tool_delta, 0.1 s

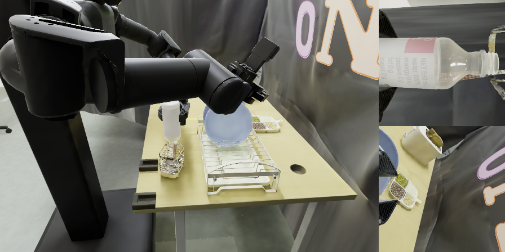R 223 263 674, 51 36 78, 68 38 -62, 32. L -66 371 703, -13 0 -99, 99 -1 -13, 62. Camera 614, 0 50 87, 100 0 0

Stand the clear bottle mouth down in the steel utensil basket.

R500500500500500500501 L535498501500500499495
